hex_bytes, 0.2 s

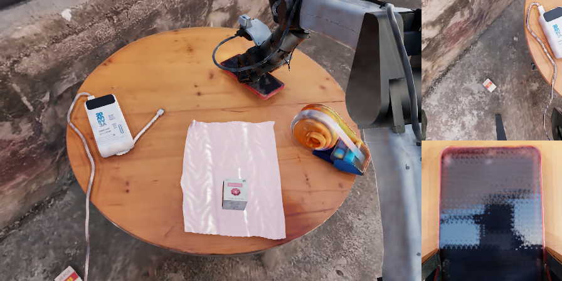R 128 499 577, -30 90 31, 77 4 63, 76. L -403 211 228, -3 88 47, 100 0 7, 98. Camera 529, 4 81 59, 100 -5 0

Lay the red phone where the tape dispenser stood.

7DD83F84F7DB7F782CA4D800800800800800800000
